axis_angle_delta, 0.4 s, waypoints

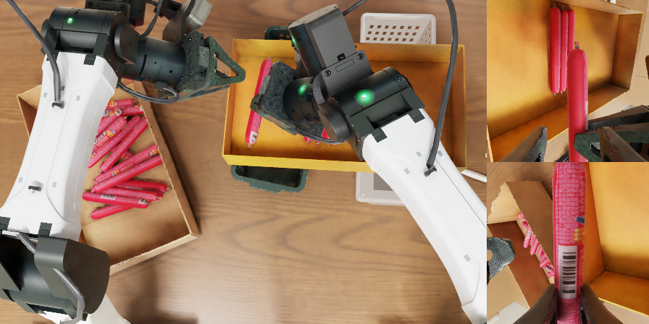R 371 34 223, 20 62 -76, -23 -72 -65, 16. L 405 77 244, 6 -75 -66, -2 -66 75, 36. Camera 144 -3 875, 21 9 -97, 2 -100 -9

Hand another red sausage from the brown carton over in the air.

right position: 0.1 -6.0 2.3; rotation: -0.88 -0.45 0.15 12.2; gripper: 1.0
left position: -0.9 6.8 -1.2; rotation: 0.75 -0.53 -0.38 22.9; gripper: 3.6
